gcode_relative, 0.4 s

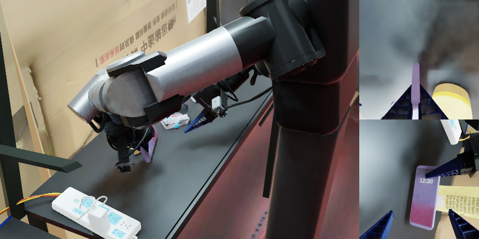R 290 70 101, 43 64 -64, 54 39 75, 75. L 346 160 46, -17 -42 -89, 88 34 -33, 9. Camera -250 1036 919, 39 -71 -59, -88 -48 0

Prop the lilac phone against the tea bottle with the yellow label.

T1 G91 G1 X0.0 Y0.0 Z0.0 A0.0 B0.0 C0.0 S75.8
T2 G91 G1 X1.1 Y0.0 Z-6.1 A0.0 B0.0 C0.0 S0.0
